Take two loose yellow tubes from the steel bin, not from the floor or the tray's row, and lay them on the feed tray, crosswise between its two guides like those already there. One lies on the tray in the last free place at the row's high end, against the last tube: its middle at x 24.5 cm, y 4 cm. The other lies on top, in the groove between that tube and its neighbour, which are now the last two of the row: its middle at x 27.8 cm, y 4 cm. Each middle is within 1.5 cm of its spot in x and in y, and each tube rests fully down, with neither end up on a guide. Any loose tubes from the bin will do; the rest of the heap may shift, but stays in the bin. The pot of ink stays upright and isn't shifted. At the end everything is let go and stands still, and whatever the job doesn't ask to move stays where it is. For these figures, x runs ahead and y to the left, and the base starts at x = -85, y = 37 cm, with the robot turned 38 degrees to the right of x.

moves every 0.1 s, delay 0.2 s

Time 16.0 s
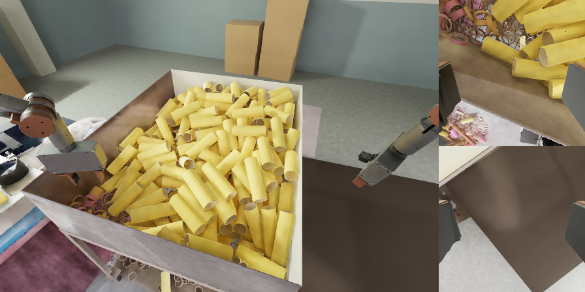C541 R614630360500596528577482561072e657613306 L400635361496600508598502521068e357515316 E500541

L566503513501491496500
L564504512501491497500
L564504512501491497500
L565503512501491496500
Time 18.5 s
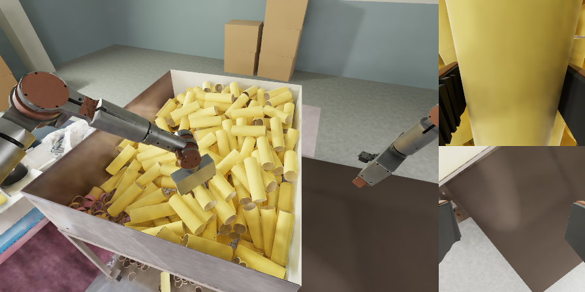C541 R614630360500596528577482561072e657613306 L480666372507599514582486555054e426543330 E500541

L500499501500500500492
L500500500500500500492
hold
hold
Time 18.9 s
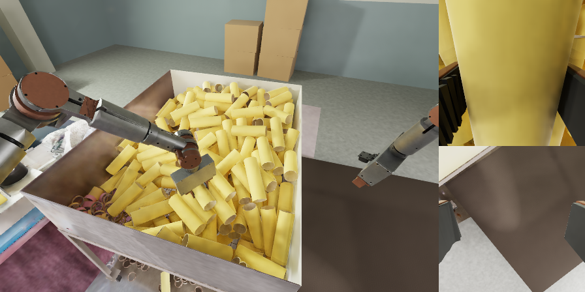C541 R614630360500596528577482561072e657613306 L480666372507599514582486555053e425542330 E500541

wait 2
L498485498
L495471496
L476465494500503500490
L458465492500507500490
L447470493500508501490
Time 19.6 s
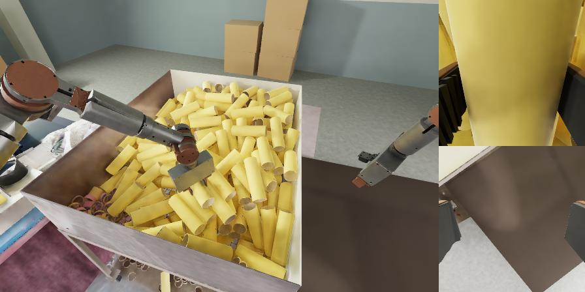C541 R614630360500596528577482561072e657613306 L476657369508599513583487553053e419535330 E500541

L442477492500508501490
L440480491499509501490
L440481490499509501490
L441480492499509501490
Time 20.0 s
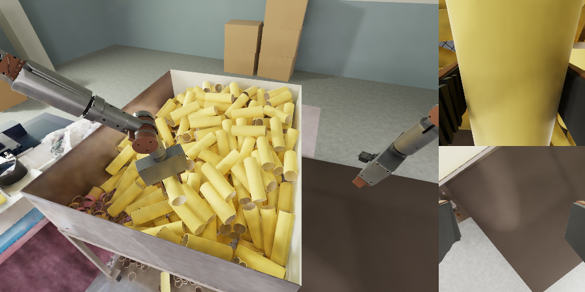C541 R614630360500596528577482561072e657613306 L455647366507599511590488543053e401522329 E500541

L440480492499509501490
L442481492500508501490
L442481491500508501490
L441480491499508501490
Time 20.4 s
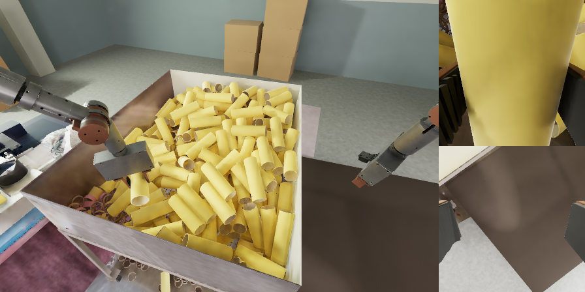C541 R614630360500596528577482561072e657613306 L429640362507599509595491529053e375516323 E500541

L441480492499509501490
L441481492500509500490
L442482491500508500490
L442485491499508500490
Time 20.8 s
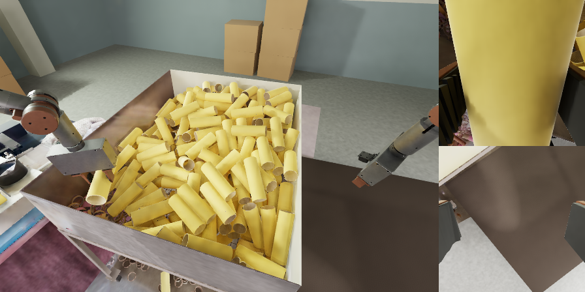C541 R614630360500596528577482561072e657613306 L402632357505600507599494514053e350515311 E500541

L441486492499508500490
L441489492500508500490
L441492491500508500490e451545459
L441494491500507500490e456558460
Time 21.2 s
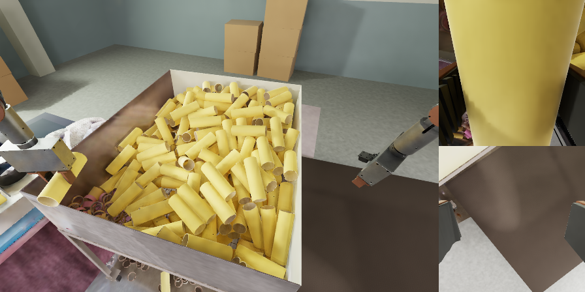C541 R614630360500596528577482561072e657613306 L373626351504600504600496497053e325527293 E500541

L442496491500507500490
L443498492500507499490
L443501493500507499490
L443504492500507499490
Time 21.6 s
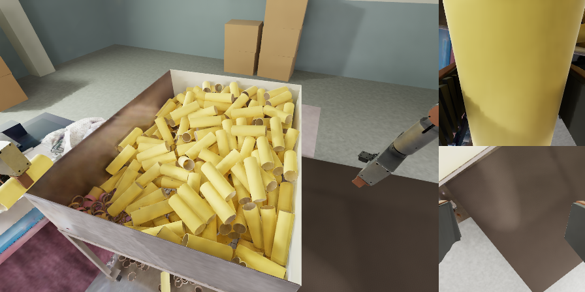C541 R614630360500596528577482561072e657613306 L348624346502600502599498486053e310549279 E500541

L441506491500507500490
L441507492501507500490
L440509490500506500490
L441508489499506500490
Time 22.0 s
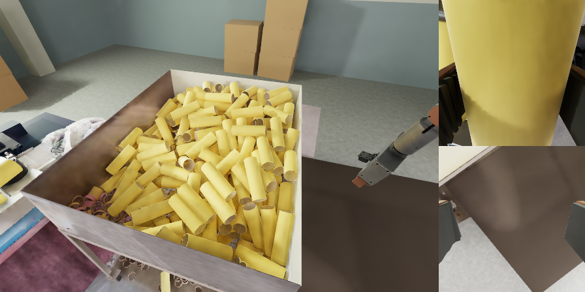C541 R614630360500596528577482561072e657613306 L323626343502600501596499473053e307575270 E500541

L442508490499506501490e502512496
L453506492500505501490e502509499
L466504495500504500490
L482502497
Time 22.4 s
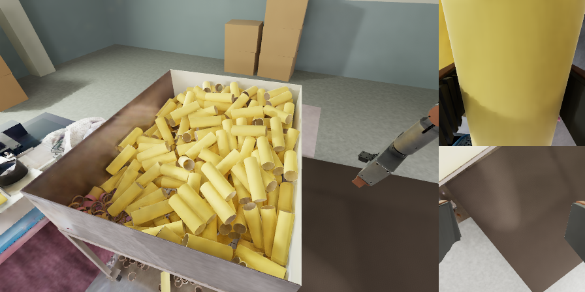C541 R614630360500596528577482561072e657613306 L297630338501600500593499463053e308582266 E500541

L496500498
hold
hold
hold
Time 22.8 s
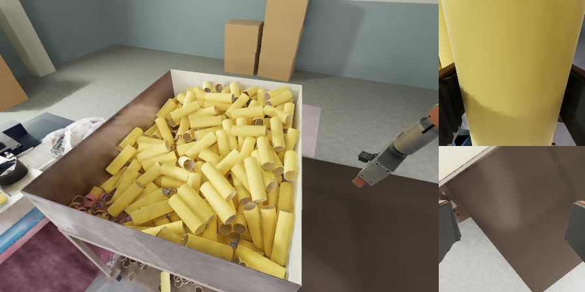C541 R614630360500596528577482561072e657613306 L290631336501600499592499461053e308582266 E500541

L499512504
L499524507
L500524503
L500520500
L500515500
L500510499
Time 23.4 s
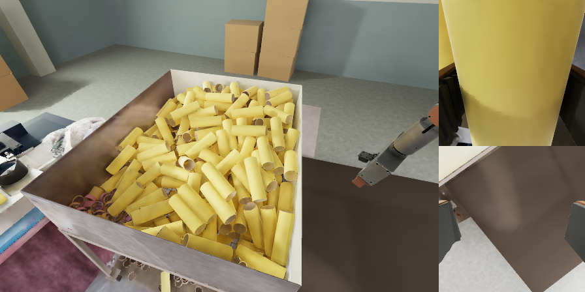C541 R614630360500596528577482561072e657613306 L290640339500600500592500461053e308584266 E500541

L500505499
hold
hold
hold
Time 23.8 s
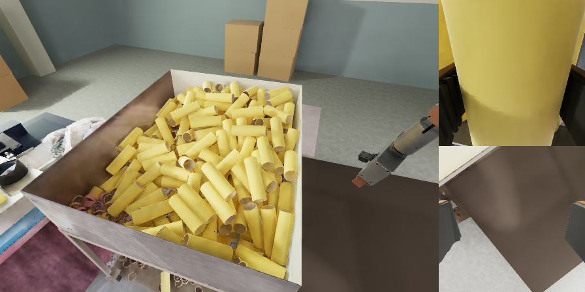C541 R614630360500596528577482561072e657613306 L290643338501600500592499461053e309585266 E500541

L500499500500499500514
L500499500500499500512
hold
hold
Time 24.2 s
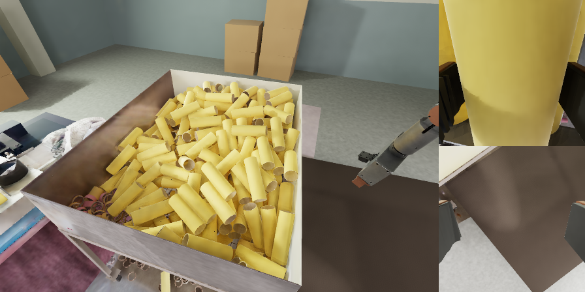C541 R614630360500596528577482561072e657613306 L290643338501600500592499461063e309585266 E500541

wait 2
L500488500
L500476500
L505463504500500500507
L510454507500500500507
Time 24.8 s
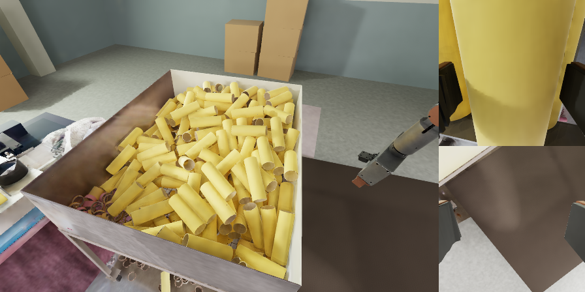C541 R614630360500596528577482561072e657613306 L290639338500600499592499461065e308582267 E500541

L519455514
L527460518
L523470514
L516476511
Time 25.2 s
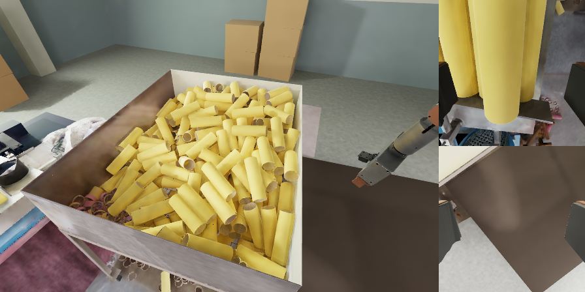C541 R614630360500596528577482561072e657613306 L297622342501600499593499462071e307573271 E500541

L508487506
L502496501
Le501504502
hold
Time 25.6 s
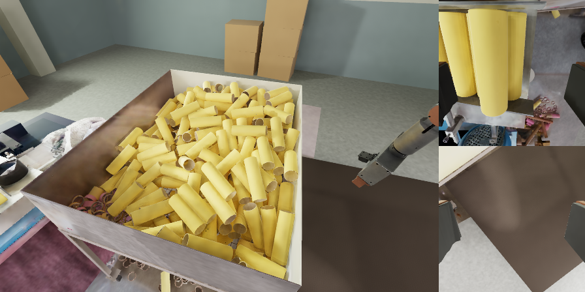C541 R614630360500596528577482561072e657613306 L302614346501600499592499462071e307564274 E500541

hold
hold
hold
hold
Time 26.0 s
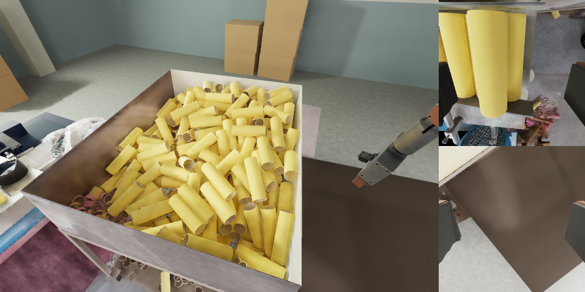C541 R614630360500596528577482561072e657613306 L303614346501600500592499462071e307565274 E500541

hold
hold
hold
hold
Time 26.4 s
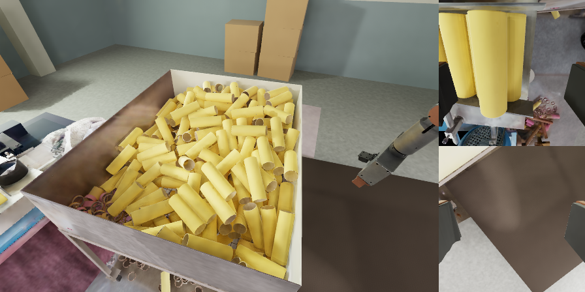C541 R614630360500596528577482561072e657613306 L303614346501600500592499462071e307565274 E500541

hold
hold
hold
hold
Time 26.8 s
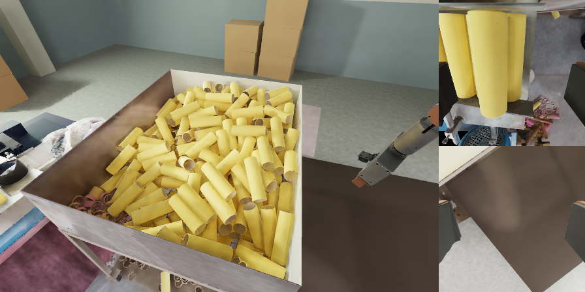C541 R614630360500596528577482561072e657613306 L303614346501600500592499462071e307565274 E500541

hold
hold
hold
hold
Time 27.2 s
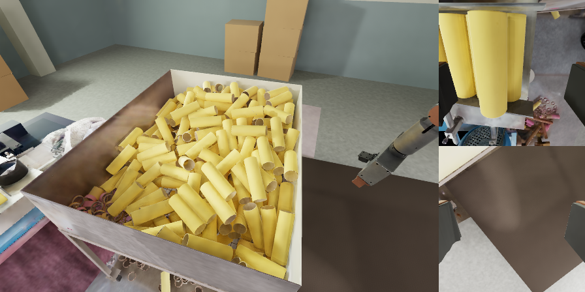C541 R614630360500596528577482561072e657613306 L303614346501600500592499462071e307565274 E500541

done
